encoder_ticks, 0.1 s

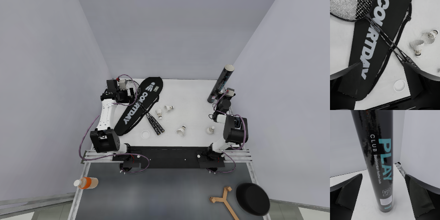R joints -13 93 35 70 5 3, 450 -404 224, 94 -27 22, -27 -96 -4, 85. L joints 7 83 76 -44 20 1, 360 294 209, 64 -25 -72, -12 -97 23, 86. Camera -172 45 965, 51 -2 -86, 0 -100 2
1897,3105,2449,2845,2106,2082,85,2130,2990,2910,1548,2277,2063,86

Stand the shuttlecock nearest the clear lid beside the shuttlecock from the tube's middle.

1910,3023,2429,2606,2103,2147,84,2130,2990,2910,1548,2277,2063,86
